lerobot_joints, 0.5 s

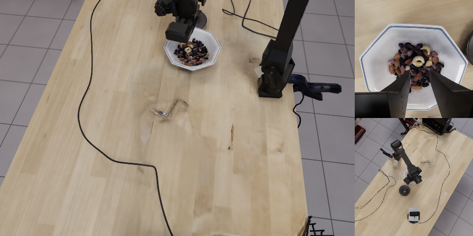R joints -26 97 70 -66 0 -11, 256 -124 78, -4 3 -100, -26 -97 -2, 26. Camera 247 418 597, 3 -45 -89, -100 -7 0
{"j1.pos": -25.8, "j2.pos": 97.0, "j3.pos": 69.9, "j4.pos": -65.8, "j5.pos": -0.2, "j6.pos": -11.0, "grip.pos": 31}

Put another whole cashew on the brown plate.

{"j1.pos": -25.8, "j2.pos": 100.4, "j3.pos": 62.6, "j4.pos": -55.1, "j5.pos": -0.1, "j6.pos": -11.3, "grip.pos": 32}
